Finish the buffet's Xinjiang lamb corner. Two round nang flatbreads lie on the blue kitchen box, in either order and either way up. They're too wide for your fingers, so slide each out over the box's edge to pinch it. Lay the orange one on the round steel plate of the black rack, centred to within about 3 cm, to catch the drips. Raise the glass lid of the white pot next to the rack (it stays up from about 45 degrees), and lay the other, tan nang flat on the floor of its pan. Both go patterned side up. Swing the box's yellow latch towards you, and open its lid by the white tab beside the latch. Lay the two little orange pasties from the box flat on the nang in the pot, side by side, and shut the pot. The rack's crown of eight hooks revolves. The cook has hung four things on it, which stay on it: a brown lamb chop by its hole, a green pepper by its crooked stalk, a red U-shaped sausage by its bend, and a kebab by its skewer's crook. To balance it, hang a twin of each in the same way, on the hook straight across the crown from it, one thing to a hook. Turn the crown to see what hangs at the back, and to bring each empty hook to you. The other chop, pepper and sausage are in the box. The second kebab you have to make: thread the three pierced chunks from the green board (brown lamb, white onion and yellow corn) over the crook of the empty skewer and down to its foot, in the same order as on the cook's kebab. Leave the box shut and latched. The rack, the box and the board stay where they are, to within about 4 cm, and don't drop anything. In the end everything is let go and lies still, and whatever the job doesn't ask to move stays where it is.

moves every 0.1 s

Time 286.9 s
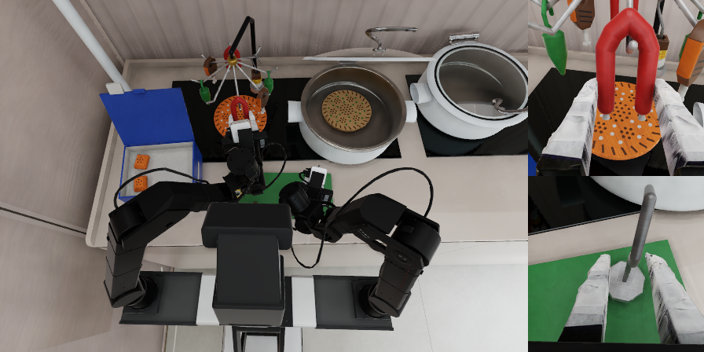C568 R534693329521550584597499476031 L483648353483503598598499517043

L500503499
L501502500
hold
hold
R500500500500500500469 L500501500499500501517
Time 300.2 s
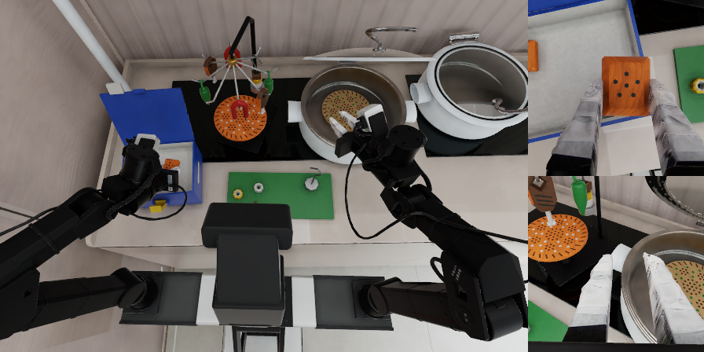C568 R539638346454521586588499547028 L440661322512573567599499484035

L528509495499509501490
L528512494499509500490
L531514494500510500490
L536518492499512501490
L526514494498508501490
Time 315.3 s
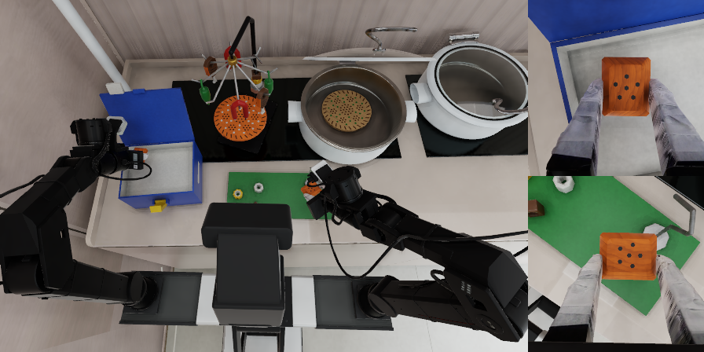C568 R529674313463575555583500556043 L409675339507583555599500488035

R516478509502504501490 L511490500
R516480512502505501490 L520490498502504500490
R520480515501506501490 L530489495501506500490
R525475521501509501490 L540486494501509500490
R517481515501506501490 L529488496501507499490
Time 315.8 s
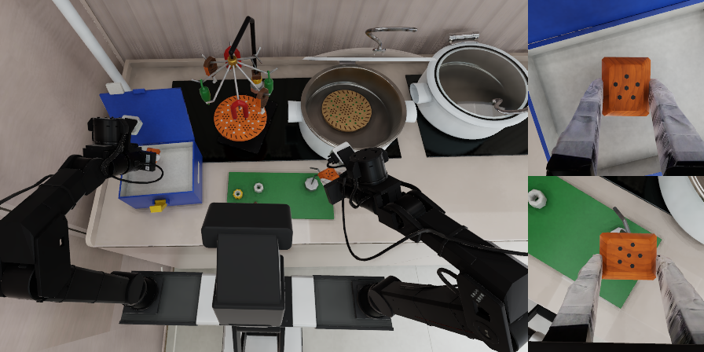C568 R539665320468575559588500548043 L420672337511583554598500480035

R515487520501507501490 L529488496501507499490
R517492526500510500490 L533489495501507500490
R520492533500512499490 L540487494501509500490
R513494522500507500490 L530490495501507499490
R512497523501506500490 L529491495501507499490
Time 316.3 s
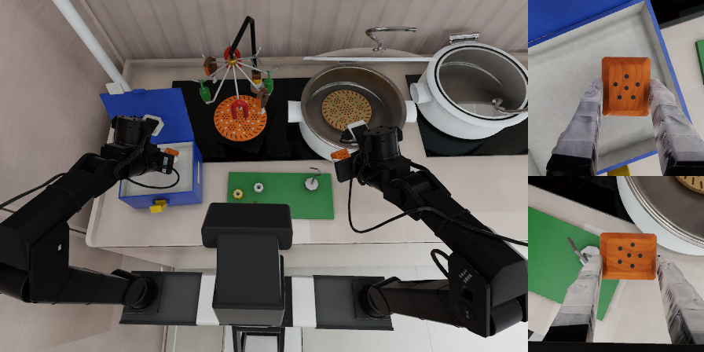C568 R547662331477575562594499535043 L434669334516583553595500470035

R514501528500507500490 L532493494501507500490
R517503535500508500490 L540493493501509500490
R511502525500505501490 L530496494500507499490
R510502524501504501490 L530499494499507499490
R512503529501504500490 L533501493500507500490
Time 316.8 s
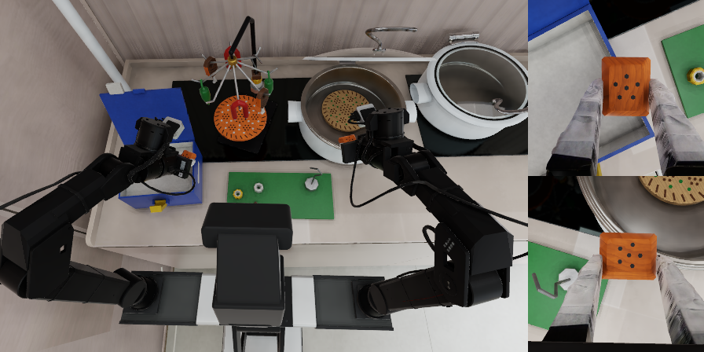C568 R554664343483575563597500526043 L447667331522583551592500461035

R516506535501506500490 L540503491500509500490
R511505524501504500490 L530502492500507500490
R510505524501503500490 L529505493500507499490
R511505529501503501490 L532507492500507499490
R515508536501505501490 L537510490500509500490
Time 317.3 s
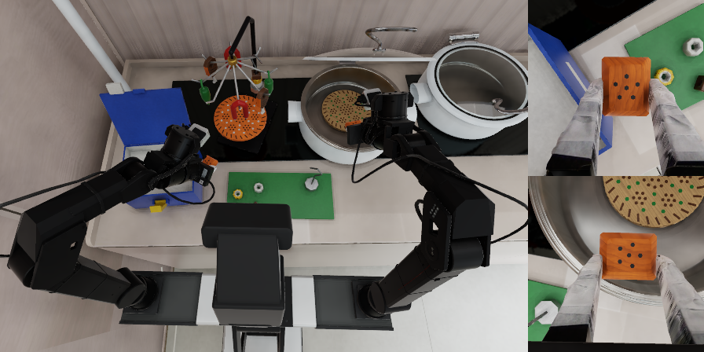C568 R561668357488575565598500519043 L462669327528583549587500450035

R510507524501503500490 L527508492500507500490
R509505524502503500490 L527511491499506500490
R511504529502503500490 L529514490500506500490
R515507536501504500490 L535518487500508500490
R510507524 L524515490499506501490
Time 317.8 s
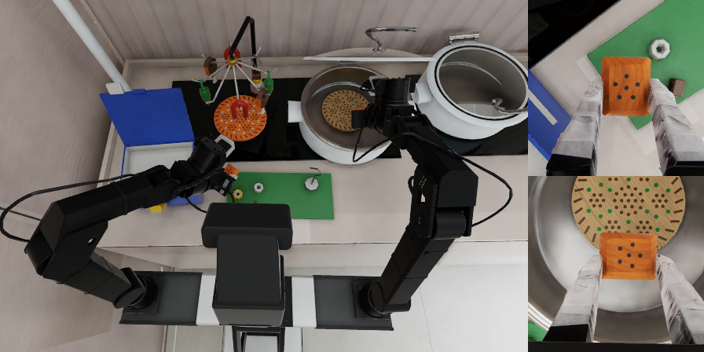C568 R567672370492575566599499513043 L475674323534582546581500441035

R509506522501503500490 L524516490499506501490
R509506526502503500490 L527518490500506500490
R512509532502503500490 L532523487499508500490
R508508521 L521518489499505501490
R505512516500502501490 L522518490499505501490
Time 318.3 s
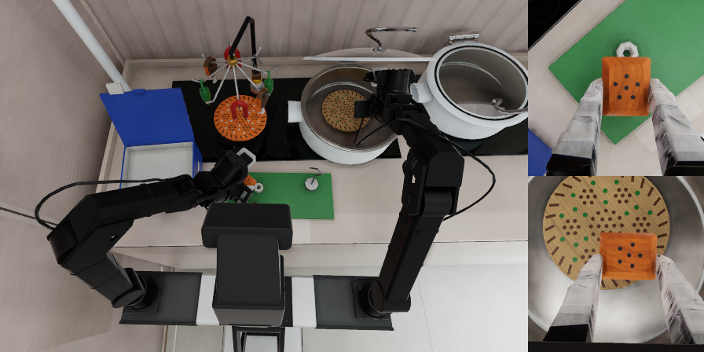C568 R572677381495575566600499509043 L486682318538582542575500434035

R501515516 L527520489500506500490
R502521520 L532523487500508500490
R501516513 L521519489499506501490
R500517511 L521520490499505501490
R498517512 L524521491500506501490
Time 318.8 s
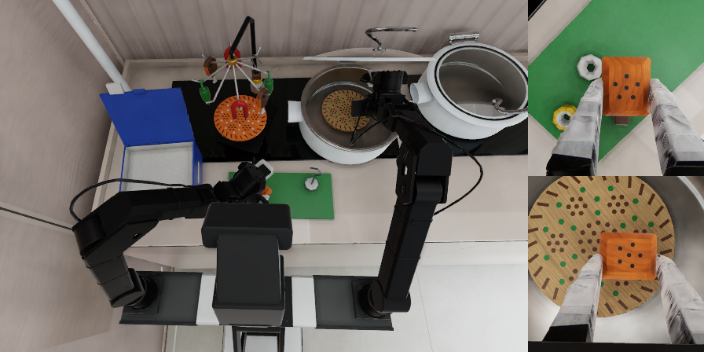C568 R573686388495574567600500508043 L497689314543581539569499427035

R498522512 L527522489500507501490
R498518506 L517517492499504501490
R498511502 L511516497
R498504502 L508516501
R498504502 L507517501500501500490
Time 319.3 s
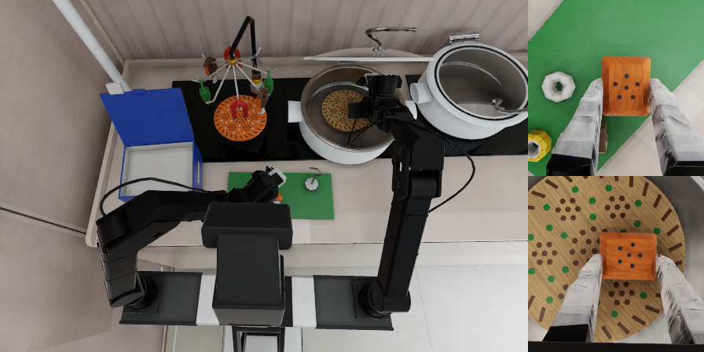C568 R573692390495574567600500508043 L504696312545581538565499424035

R498505501 L504518499
R498505501 L503514499
R498502501 L502511499
R498499501 L501509499
R498498500 L501509499
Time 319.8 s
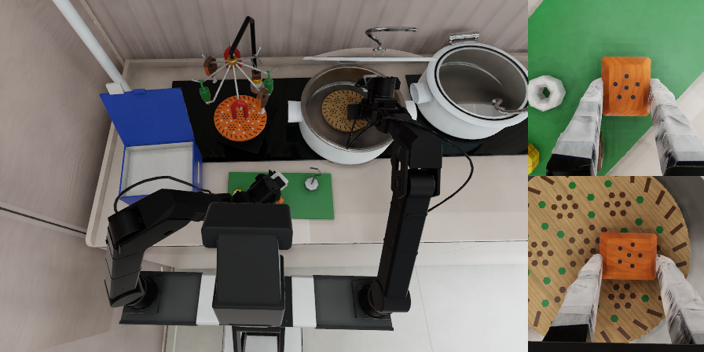C568 R573695391495575566600500508043 L505702312544582537565500424035

R498497500 L501509500
R498498500 L501509500
L500506500
L500503500
hold
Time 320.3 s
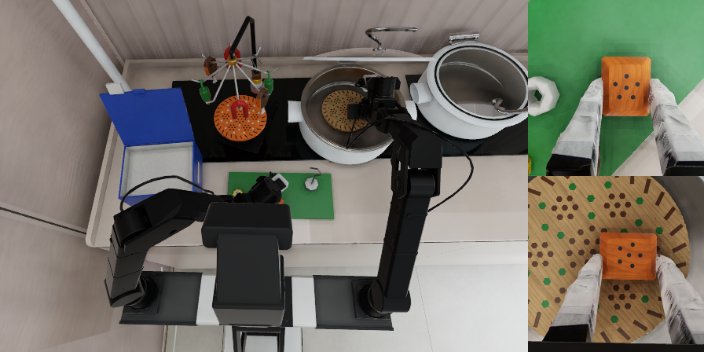C568 R573694391495575566600500508043 L505705312544582537565500424035

hold
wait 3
R500500500500501500516 L500499500500500500520
R500500500500501500516 L500499500500500500520
R499500500500500499512 L500500500500500500515
hold
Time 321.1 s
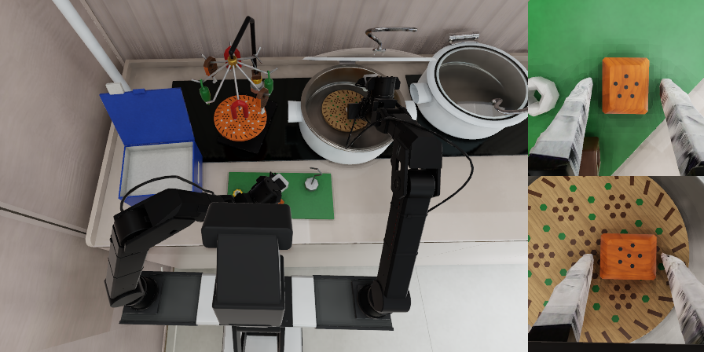C568 R573694391495574567600500507058 L505705312544582537564500424054

hold
hold
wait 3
R501492498 L498485498
R501483496 L496470497
R501465490 L488455502503501501500
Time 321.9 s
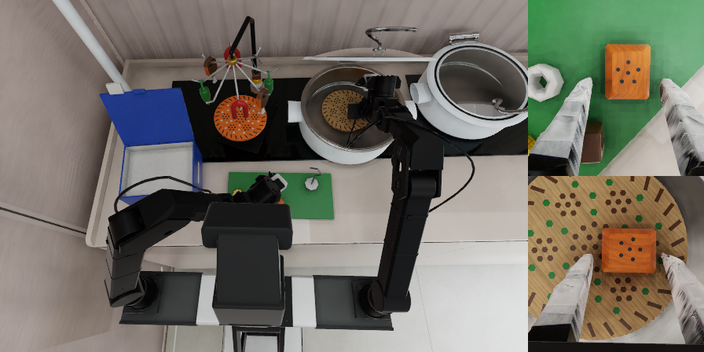C568 R573691389496576565600500507058 L503701311541584535564501423054

R502452485 L482447507505502501500
R499447476 L469449513506502504500
R497450469503499500500 L460451519508502507500
R492465466 L461458520508501507500
R489480466500498501500 L467463517506501505500
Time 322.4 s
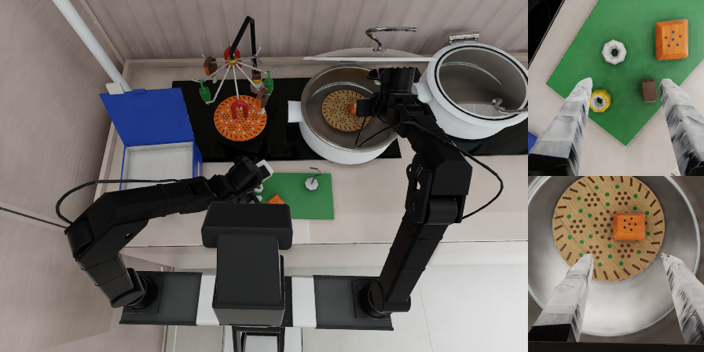C568 R571670376495573568600499508058 L488683316533585540556516419054

R487488466 L469468515505501505500
R493494479 L480478511504499502500
R491491478500498500500 L480478511504499502500
R490490472500498500500 L475477511504502505500
R486488465500497500500 L470473514505501506500
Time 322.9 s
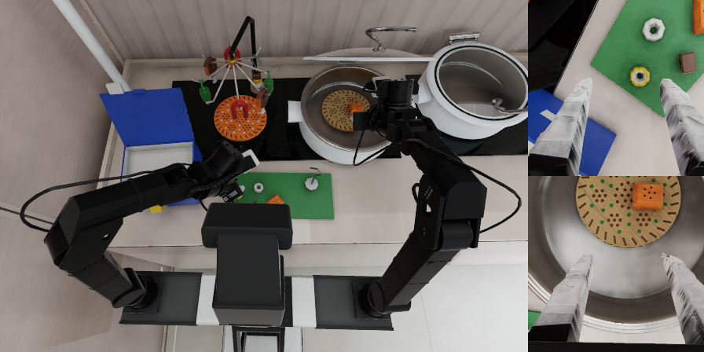C568 R565666363493574567599500511058 L477674321527586543551525418054

R491489477 L479479511505499503500
R490493477501497500500 L479479510504500503500
R487496472500496500500 L474478510504502506500
R483493465500494501500 L470473514505501506500
R489493477501496501500 L479479510505499503500
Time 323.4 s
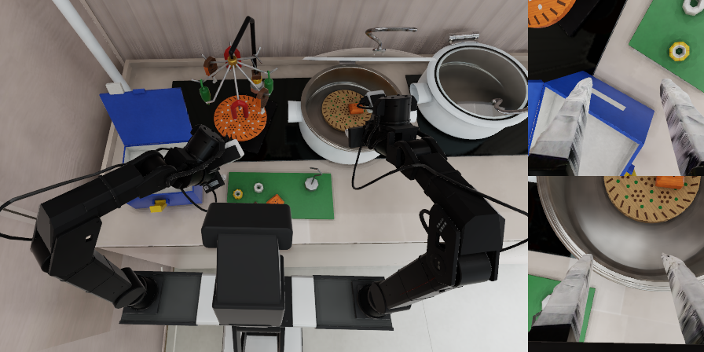C568 R559662350488573567598500518058 L467665326521585548545535418054

R488496477501495500500 L478480510505499503500
R484500472500493500500 L474478510504501505500
R480498465500491500500 L469473513505500506500
R488497477501494500500 L479479510504499503500
R487500478501493501500 L478481509504500503500
